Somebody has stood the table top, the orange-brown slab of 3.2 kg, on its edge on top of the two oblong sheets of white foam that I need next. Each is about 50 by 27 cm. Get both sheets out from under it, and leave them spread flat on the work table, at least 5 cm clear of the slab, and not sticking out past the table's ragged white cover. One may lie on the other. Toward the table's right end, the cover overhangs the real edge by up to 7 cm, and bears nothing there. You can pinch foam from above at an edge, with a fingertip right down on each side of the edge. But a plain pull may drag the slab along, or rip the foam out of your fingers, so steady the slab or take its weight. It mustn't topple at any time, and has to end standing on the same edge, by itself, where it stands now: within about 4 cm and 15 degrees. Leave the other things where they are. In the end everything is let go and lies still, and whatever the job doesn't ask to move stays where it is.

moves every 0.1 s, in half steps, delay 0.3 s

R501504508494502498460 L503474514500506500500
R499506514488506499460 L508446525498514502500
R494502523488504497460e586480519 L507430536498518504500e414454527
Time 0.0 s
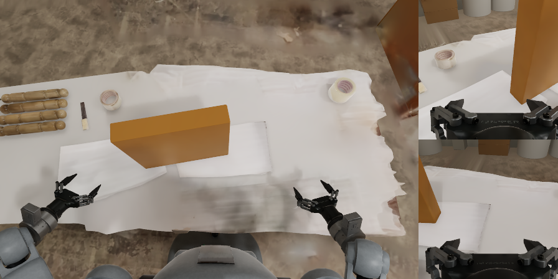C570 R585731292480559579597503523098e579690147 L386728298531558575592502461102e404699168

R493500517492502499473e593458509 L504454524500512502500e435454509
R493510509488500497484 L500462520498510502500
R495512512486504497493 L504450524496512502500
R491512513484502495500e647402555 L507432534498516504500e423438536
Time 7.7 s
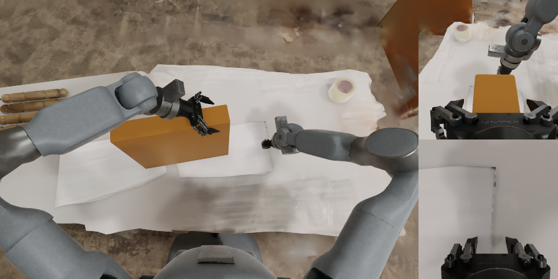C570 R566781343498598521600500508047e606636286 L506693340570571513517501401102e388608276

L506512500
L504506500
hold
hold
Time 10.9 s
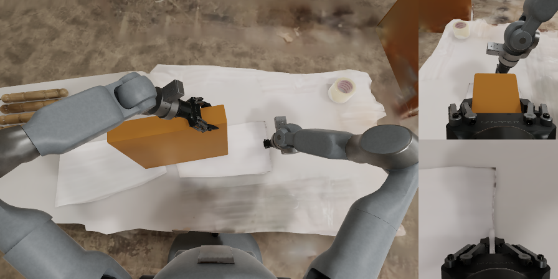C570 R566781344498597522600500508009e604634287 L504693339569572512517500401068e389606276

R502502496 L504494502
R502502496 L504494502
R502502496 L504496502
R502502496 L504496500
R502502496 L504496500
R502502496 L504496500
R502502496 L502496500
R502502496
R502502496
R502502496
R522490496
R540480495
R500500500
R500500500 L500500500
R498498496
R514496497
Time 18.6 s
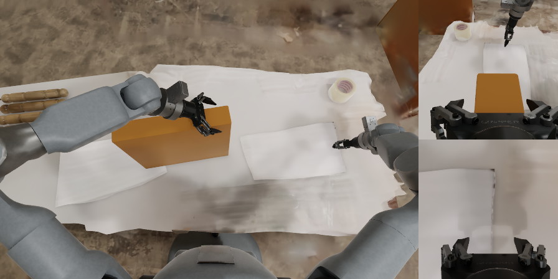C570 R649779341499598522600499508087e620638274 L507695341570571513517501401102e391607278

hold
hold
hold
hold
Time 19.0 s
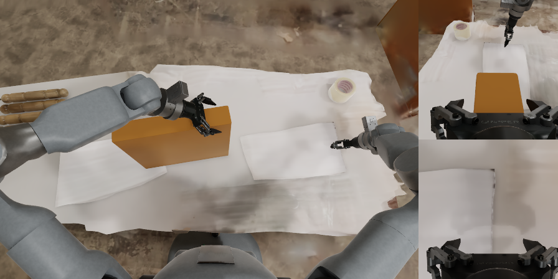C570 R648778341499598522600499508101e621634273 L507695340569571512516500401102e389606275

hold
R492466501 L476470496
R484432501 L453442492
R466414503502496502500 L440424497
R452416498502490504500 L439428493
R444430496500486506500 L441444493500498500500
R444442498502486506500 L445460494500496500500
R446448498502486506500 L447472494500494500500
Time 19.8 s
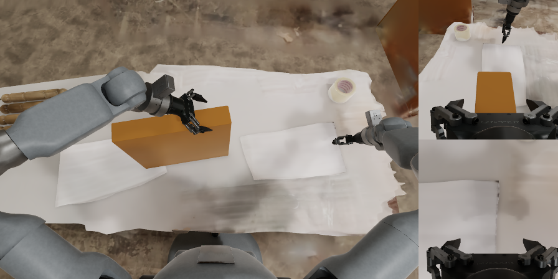C570 R642762342497597523599500513101e622623269 L495682338569571512516500401102e383605268

R462464497502490504500 L466480497
R462464499502490504500 L457488493498492502500e483490465
R454458498502488504500e489460491 L441492491494486504500e478490452
R446448502502486506500e487454489 L429490492494480504500
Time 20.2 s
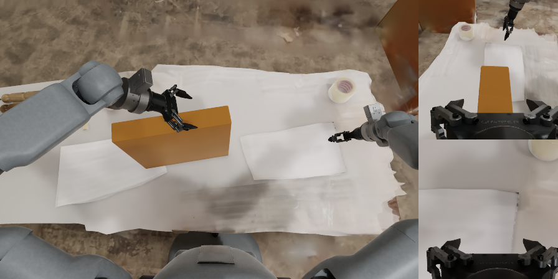C570 R633752343492597525598503522101e622613265 L486676337568572514520500402102e377604259

R462464499502490504500 L453494494496488502500
R464464499502490502500 L453498494498488502500
R456456498502486504500 L439500491496484502500e482494451
R446446502502484506500 L429500492496482502500e481492443
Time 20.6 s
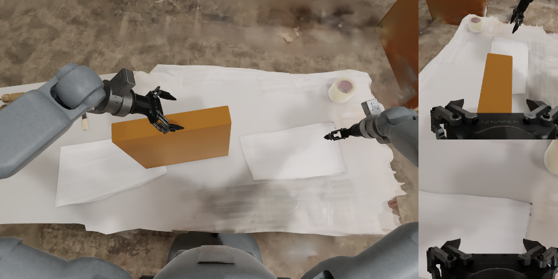C570 R625744343487596526596505529101e620607263 L475675336565574518529497404102e373604251

R464464501502490504500 L453500494498488504500
R462464499502490502500 L451502494496488502500
R454458498502488504500e481464493 L439502493496486504500
R444446502502484506500e479460492 L429500494496482504500e488496451
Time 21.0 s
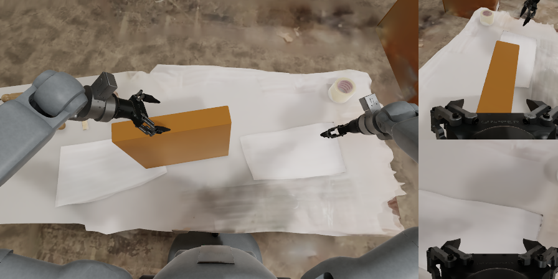C570 R617735344482595527593507537101e619601260 L464675334561576522539495408102e370604242

R466464499502490502500 L455498494498488502500e503474464
R466464499502490502500 L451500494496488502500
R454458498502488504500 L439502491494486504500
R448446502502486504500 L429500494496482504500
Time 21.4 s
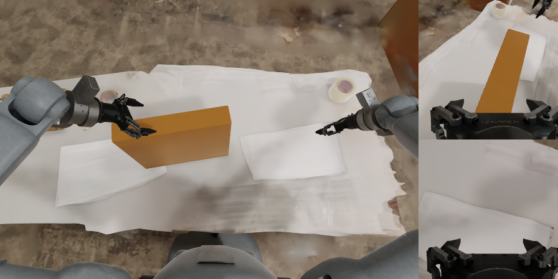C570 R608727344478594527589508545101e616596258 L452675333557578526549494413102e367606235

R462462501502488504500 L452498498498488502500e505480467
R462462503502488504500 L452500496496488502500e510470469
R454456502502488504500 L435500495496484504500
R444446504504486504500 L425500496496482504500
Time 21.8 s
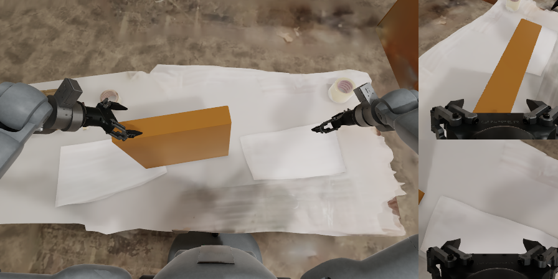C570 R600718344473593526585510552101e615591256 L441676331553580529557492418102e366605227

R460462501502488504500 L452500496496488502500e516468475
R462464499502488504500 L450500496496486502500e522454476
R454456502504488504500e481476493 L433500495496484504500
R444444506504484504500e477472492 L423502496496482506500
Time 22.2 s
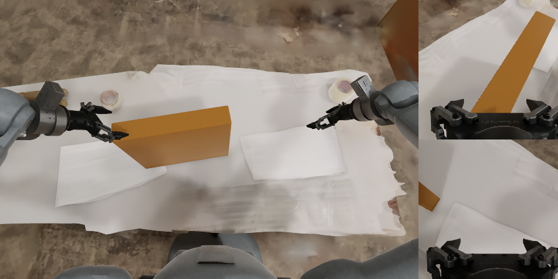C570 R591709344468591526580511559101e612587254 L429676329548583530565490425102e367601221

R462462501502488502500 L448498496498488504500e525460484
R462466503502490504500 L450498496498488502500e533448487
R452458500502488504500 L433502493494484504500
R440450501504484504500 L423502494494480504500
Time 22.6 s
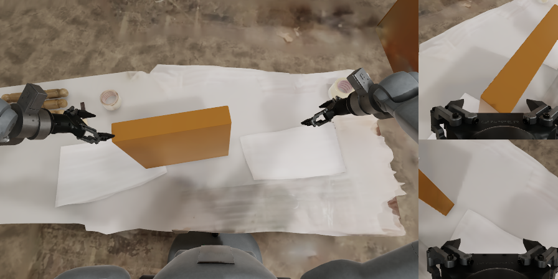C570 R583701345464590525574512566101e610583252 L417676328542584533573490432102e371594217

R458466501504488502500 L448498498498486504500e530462496
R456470499502488504500 L450500496498486504500e536454501
R446466496502486506500 L433508491494484506500
R436458501504484506500 L423510492494482504500
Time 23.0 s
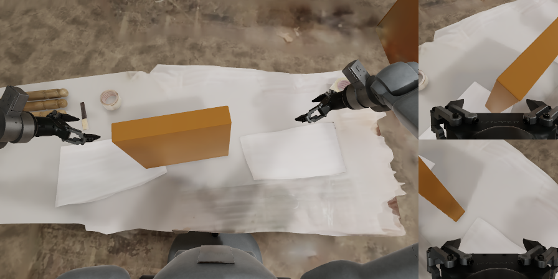C570 R574692345459588524568512572101e608581251 L406676326537586535580490441102e376587214

R454472500504488502500 L448506496496486504500e529468512
R452476498504488502500 L448508496496486504500e538460519
R439474495502486504500 L437518493494484506500
R427468494502482506500 L425526490492480507500
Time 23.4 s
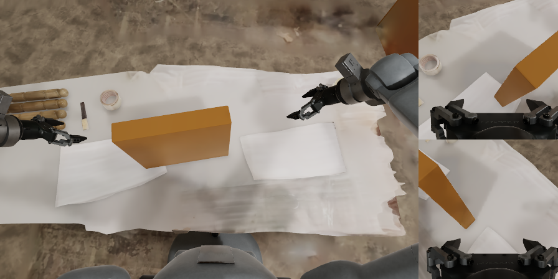C570 R564686345455586522561512578101e605579251 L394678324531588535586490450102e381581215

R450478496502488504500 L452514496496486504500e524476522
R450484496504490504500e500502504 L454520498498488502500e529474532
R437484493504488504500e500504506 L441530493496486504500
R425482492502484506500 L431540489494484504500
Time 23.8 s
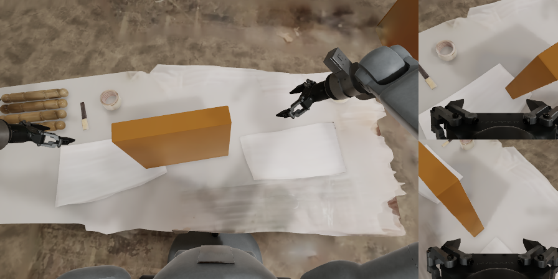C570 R552680345450585519552512584101e603577252 L382681323524591535592491461102e385576218

R449490494500490502500 L456526496496490502500e513492531
R447494494502490502500 L459532495498492502500e515490537
R435492491502488504500 L451540494496490504500
R421494486502484506500 L443552490496488504500
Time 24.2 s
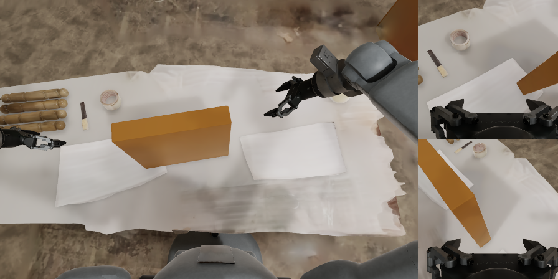C570 R541677344447583517546512588101e602577253 L373687321519592534595492469102e387575223

R447498490502488504500e499508514 L461536495498494502500
R447502490502490502500e499510516 L468538497498494502500e494510527
R435502491502490504500 L462548497498492502500e493514533
R422502484500486504500 L455560490496490502500
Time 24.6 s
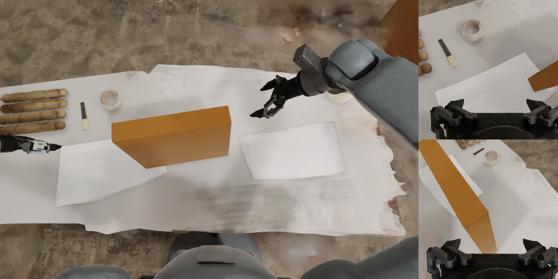C570 R528675342443581514537510592101e599577256 L363696320515593534597493475102e387576229

R447504488500490502500 L469542494498494502500
R447504490502490504500 L472542498498494502500
R435502491502488504500 L466552499498492502500
R422504484502486504500 L463564495498492502500
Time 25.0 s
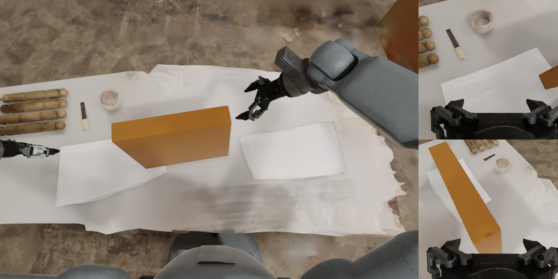C570 R517675341440579511530510595101e596578260 L356706318512594532598494480102e384580234

R445504490502490504500e494512523 L476542498
R447504490502490504500e496516524 L476540500498494502500
R437504489502488504500 L468552501498492502500e482532522
R423502488502486504500 L466564497498490502500
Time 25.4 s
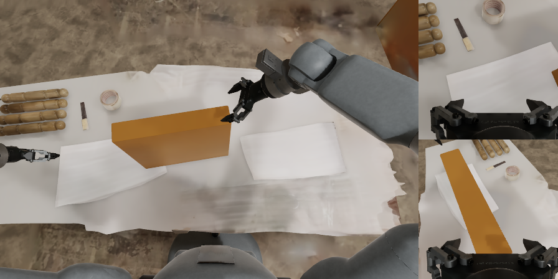C570 R505675339438578508523508597101e592578264 L351715317510594531599495484102e380585237

R447502492502490502500 L474542498498494502500
R447502494502490502500 L476540502500494500500
R435502493502488504500 L468550503500494502500
R423502488502486506500e481524536 L463566495498492502500
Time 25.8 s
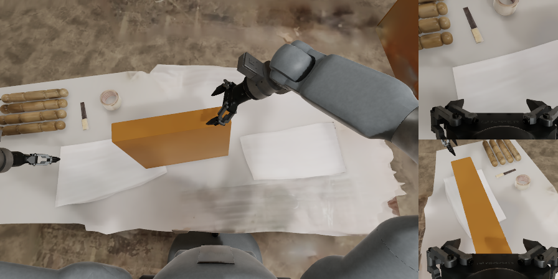C570 R493675337435576504515507599101e589580269 L345726316506595530599496490102e376592240

R447502492502492504500e496524526 L474542500498494502500
R447502492502492504500 L472538500498494502500
R437502491502488504500 L466548501500492502500
R425502488502486504500 L461564495498490502500
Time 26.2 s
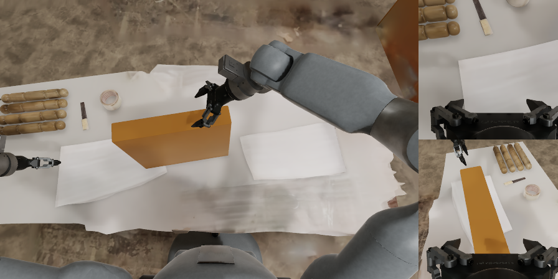C570 R481676335433574501508506600101e584582274 L340736315504596528600497495102e372599242

R447502492502490502500e488528529 L474544498498494502500
R447500492502490504500e492534531 L472538502500496504500
R435500493502490506500 L464550501498494504500
R427502490502488504500 L463562493498490502500
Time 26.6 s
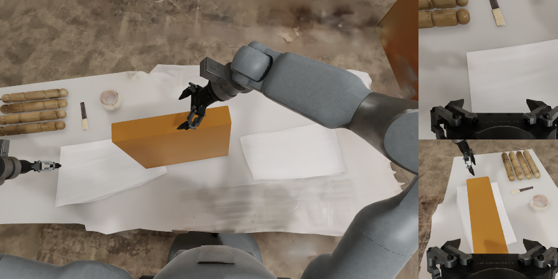C570 R469676333432573496499504600101e578586279 L334746314501596527600498500102e368609243

R445502492502490504500e480530528 L472540498500492502500
R456500496502492504500e494536527 L476530502500496502500e497528514
R460500497500494504500 L476530504498496502500e500528520
R461498495500494502500 L478530500
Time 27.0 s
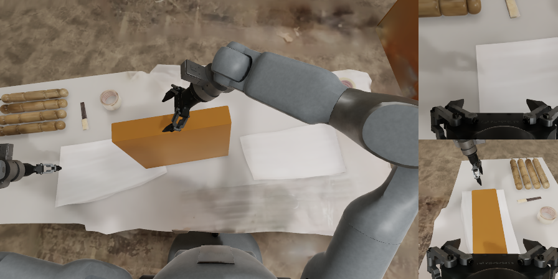C570 R457676332430571493491502600101e574591285 L328756313499597526600500505102e365617245

R469500494502494502500 L482522501500496502500
R476500496e499530518 L484520499
R480502498e506534520 L488516501500496500500
R482498497498498502500 L490512501
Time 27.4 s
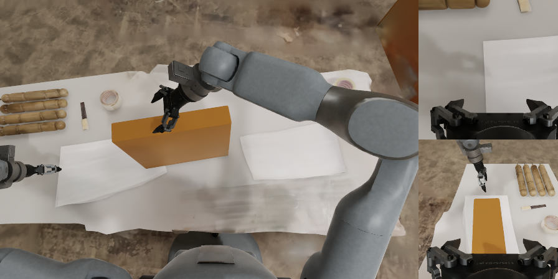C570 R451676331430570491488501599101e572595288 L325761313497597525600501507102e365622247

R486498499 L490510501
R486500499500498502500 L492508501e505504514
R488502497e505526514 L492508503502498502500e505502514
R488502497500496502500e505530516 L490508501
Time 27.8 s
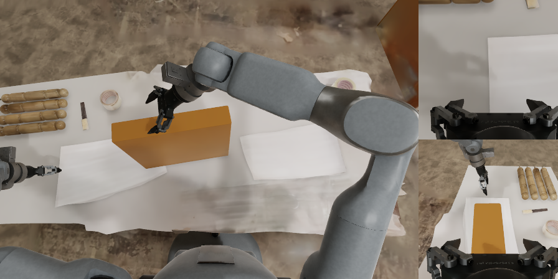C570 R447676331429570490486500599101e572599290 L323765313497597524600500509102e365624248

R490498497 L492508499
R494498500 L496502502
L498500504
hold
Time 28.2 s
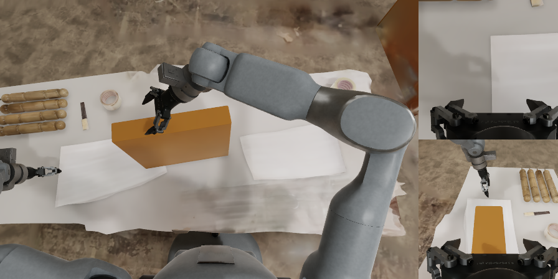C570 R446676330429570489484500599101e572601292 L322766312496597524600501509102e365625249

L498498504
L498498504
hold
hold
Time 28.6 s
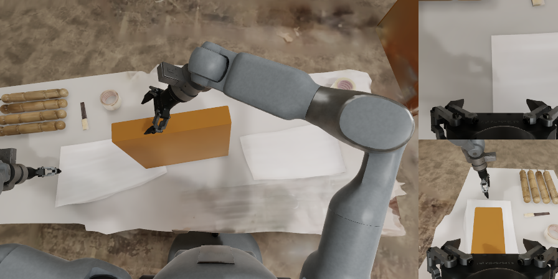C570 R445676330429569488484500599101e571602292 L322766312496597525600502509102e365626250

hold
hold
R488528497 L500524500500498500460
R477554492 L498548500500498500460
R481550487 L496542494498500500460
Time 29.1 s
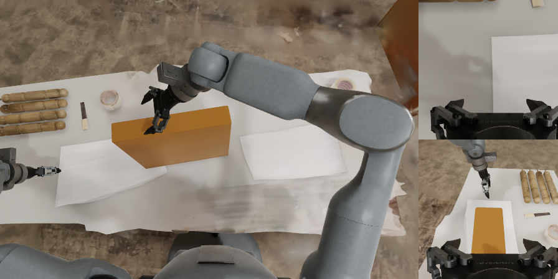C570 R445676330429569488484500599101e571603293 L322766313496597525600502509102e365627250

R485546487500500498500e499540518 L494532496498500500474
R481542491e501544518 L496526506500502502486
R479538486 L498528502500502502494
R489522491 L498516500
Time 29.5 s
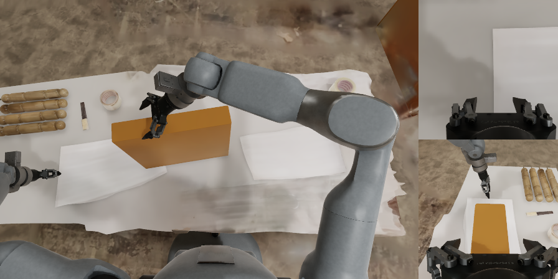C570 R441686329429570490485499599101e569608295 L322775312497597525599501510050e366632253

R492518495 L498514502
R490520499e501528508 L500514504
R490522497e503532510 L500514500
R494510496 L500508502
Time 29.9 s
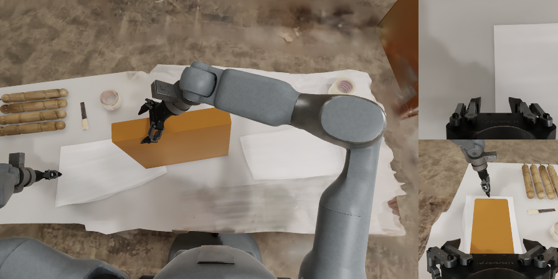C570 R439691328429570489485500599101e568613297 L321778312496597525599501510047e366635255

R496506500 L500504504
R496508500 L502502504
R496512500
R496512498e502520506 L502502502
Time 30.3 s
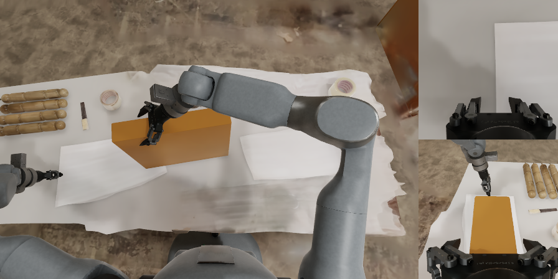C570 R437694327429570489484500599101e568617298 L321780312496597525599502510047e367637257

R494512500e502522506 L502504502
R494508498
R498504502
hold
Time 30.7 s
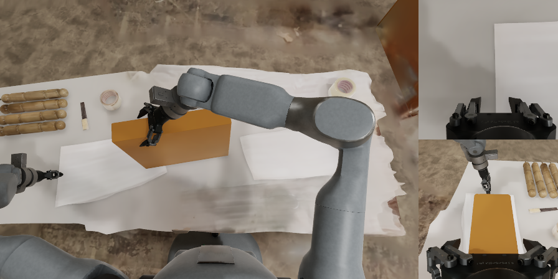C570 R436696327429570489484500599101e568619299 L321781312496597525599502510047e367637257

hold
hold
R500500500500502500460 L500502500500500500460
R500500500500502500460 L500504500500500500460
R500500496498500500460 L496504496498500500465
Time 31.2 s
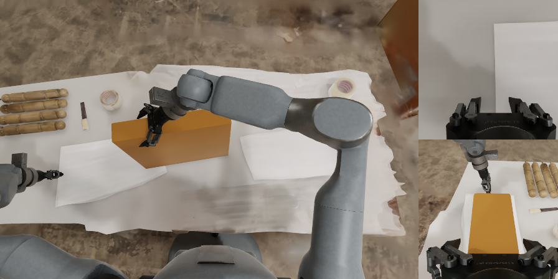C570 R436697327429570489484500599101e568620299 L321781312496597525599502510047e367637257

R500500498500500500460 L495504492498500500484
R500500498500500500460 L491504493498500502492
R500500500500500500460 L493504492498500502492
R504496500500500500460 L493502491498498502492
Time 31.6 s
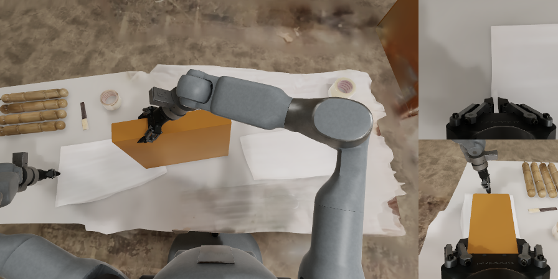C570 R436697328429570490485500599068e568620299 L322781314497597525600500510009e367638258

R506492502 L493502491
R508490501e512506499 L493502492
R510486501e514504499 L493502491
R506486502 L493502491
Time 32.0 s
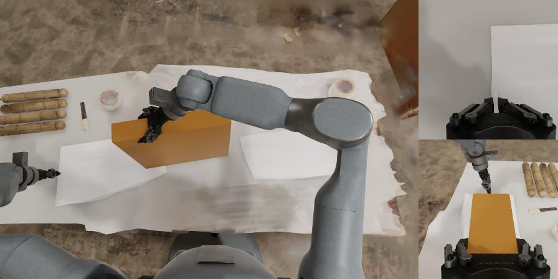C570 R436697327429570490485500599068e568620299 L322781314497597525600501510009e368638258

R504484504 L495502492
R504482504 L495502492
R504480504 L495502492
R502480506 L495502492
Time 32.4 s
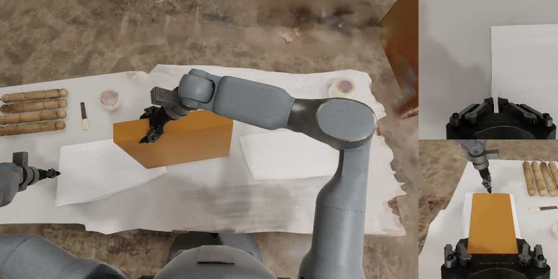C570 R438696327430570489485500599068e570621299 L322781314497597525600501510009e368638258

R500480506 L495502492
R498482506 L495502492
R498482506 L497502492
R498480506 L497502492
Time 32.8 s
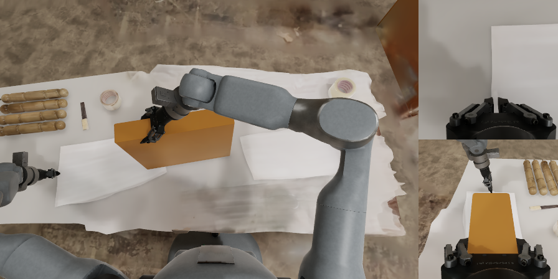C570 R439696327430571489485500599068e570621299 L322781314497597525599501510009e368638258

R496480506 L495502492
R496484506 L497502492
R494486504 L497502492
R494486504 L498502494
R494488502 L500502494
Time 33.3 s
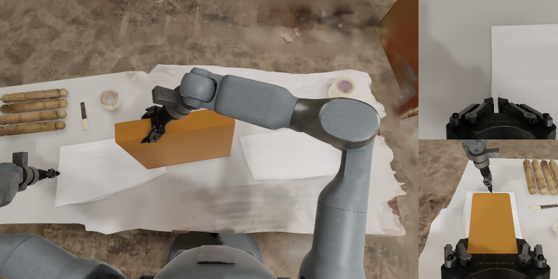C570 R439696327430571489485500599068e570620299 L322781314496597525599501510009e368638258

R494490500 L500502494
R500500500500500500490 L500500500
R500500500
hold
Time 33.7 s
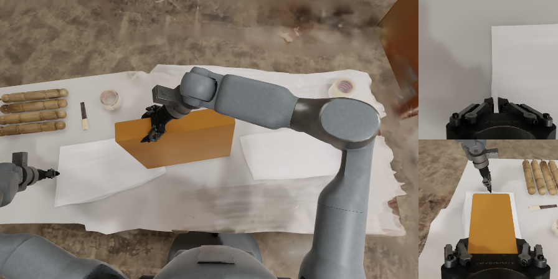C570 R439695327430571489485500599068e571620299 L321781314496597525599501510009e368638258

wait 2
L484490499500500504492
L468480499501500508492
L446478500503500516492
L434484505504500522492
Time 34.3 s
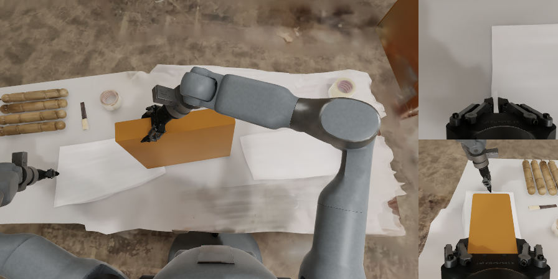C570 R439695328430571489485500599068e571620299 L320781313495597524599503510009e367638258

L456492503503500514492
L454494506503502516492
L436494505502502524492
L438494505502502524492
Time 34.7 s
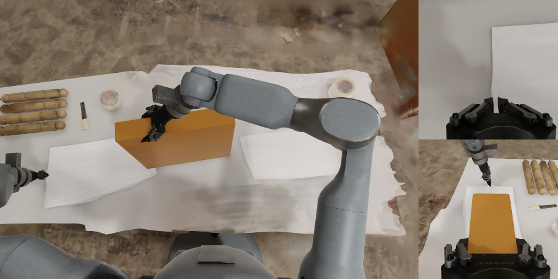C570 R439695328430571489485500599068e570620299 L308778312482595525598516511009e367637257

L441494509502502524492
L438496507504502524492
L447496510504502520492e500520502
R496502498 L459496511503500512492
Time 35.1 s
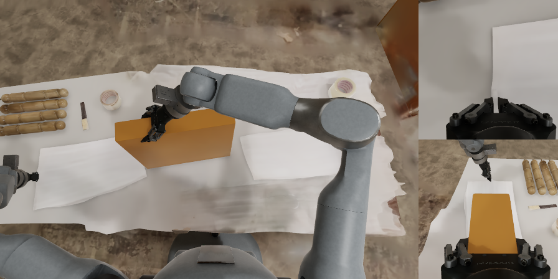C570 R439695328430571489485500599068e570620299 L294778310466591525594533509009e368639258

R492506499 L465496515505500508492
R490506499 L471496510502500506492
R492506499 L481496514502502504492
R494504498 L485496517504502504492
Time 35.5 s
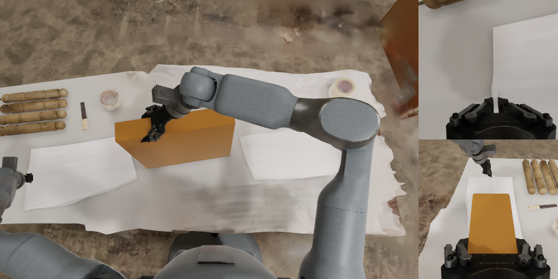C570 R439695327431571489485500599068e570620299 L286778309458587525591541510009e368643259

R500500500 L500500500500500500492
R500500500 L500500500
L500500506
L499496508
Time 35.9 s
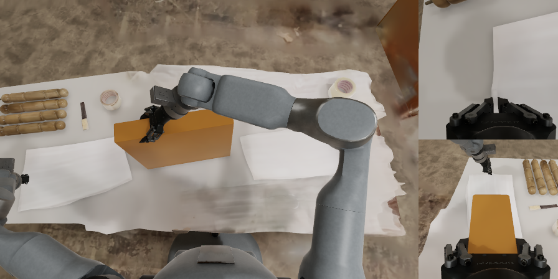C570 R438696327431571489485500599068e569620299 L283778309456586525590543509009e368645259

L503496514
L503496514
L503498512
L503496512
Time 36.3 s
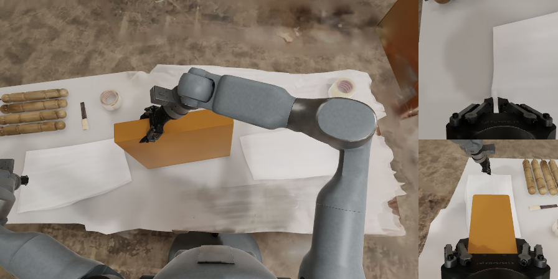C570 R438696327431571489485500599068e569620299 L283778308456587524590543509009e369646259

L503498510
L502498506
L502500504
hold
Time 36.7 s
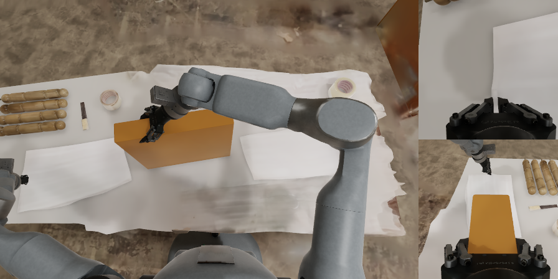C570 R438696327431571489485500599068e569621299 L283778309457587525590542509009e369645259

hold
hold
R500500500500500500534 L500500500500500502526
R500500500500500500534 L500500500500500502526
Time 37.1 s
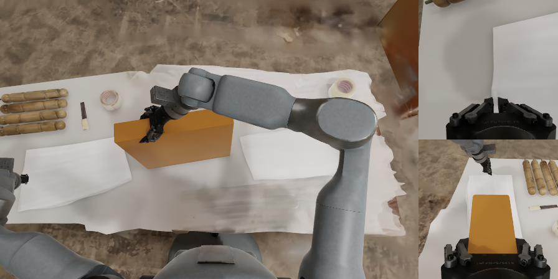C570 R438696327430571489485500599068e569620299 L283778309457587525590542509009e369645260

R506510502500500496530 L502502500500500500521
R512528499499500492512 L500500500500500500506
R510522499
R504514498
